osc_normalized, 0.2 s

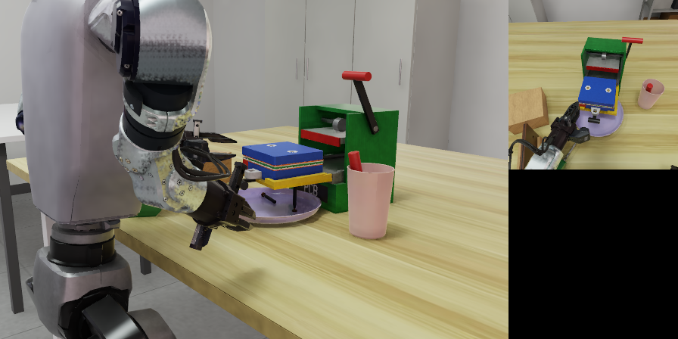R 126 -175 74, 83 23 -50, -48 -14 -87, 8. L 286 85 116, 93 -35 -10, 11 0 99, 21. Camera -265 -676 291, 61 76 -22, 78 -62 0

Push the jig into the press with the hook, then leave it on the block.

[0.000, 0.000, 0.000, 0.000, 0.000, 0.000, 0.82, -0.131, 0.037, 0.006, -0.163, 0.106, 0.042, 0.17]
